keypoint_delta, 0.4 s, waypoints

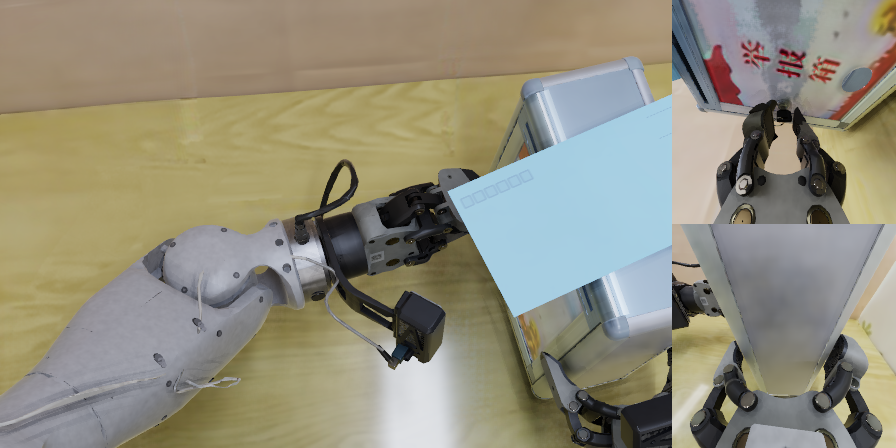R 235 882 201, -26 0 97, 97 0 26, 116. L 129 878 312, 96 0 29, 6 98 -20, 21. Camera 1023, 0 95 32, 100 0 0

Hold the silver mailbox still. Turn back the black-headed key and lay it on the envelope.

R500500500513500504488500497 L501500500503472493498528508
